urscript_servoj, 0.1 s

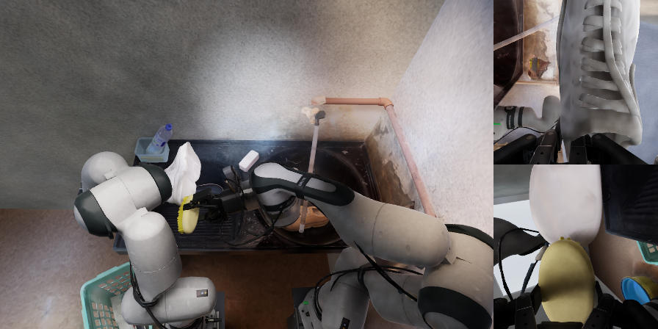R joints -118 34 165 -155 90 139 -15, 233 198 281, -12 95 -30, -20 -32 -93, 65. L joints 4 25 36 -124 -56 42 65, 349 253 214, -19 -95 24, 14 22 97, 13. Camera -132 36 1102, 55 -2 -84, -5 -100 -1
servoj([-2.0533, 0.5915, 2.8872, -2.7053, 1.5746, 2.4278, -0.2602]) # right
rq_move(69) # right
servoj([0.0746, 0.4335, 0.6271, -2.1709, -0.9768, 0.7353, 1.1267]) # left
rq_move(216) # left

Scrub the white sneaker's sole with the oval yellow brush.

servoj([-2.0516, 0.5843, 2.8858, -2.6981, 1.5726, 2.4245, -0.2579]) # right
rq_move(184) # right
rq_move(255) # left
